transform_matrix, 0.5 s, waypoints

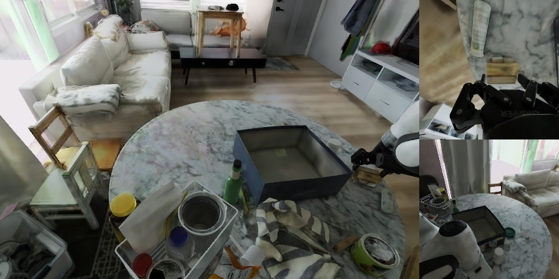R 362 -386 36, 9 -17 -98, 87 49 -1, 88. Camera 373 423 585, 56 -54 -63, -65 -75 5
matrix: -0.479 0.873 0.091 0.362 0.856 0.487 -0.174 -0.386 -0.196 -0.006 -0.981 0.036; gripper: 0.088

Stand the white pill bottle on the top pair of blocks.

matrix: -0.476 0.875 0.094 0.366 0.857 0.485 -0.174 -0.383 -0.197 -0.002 -0.980 0.076
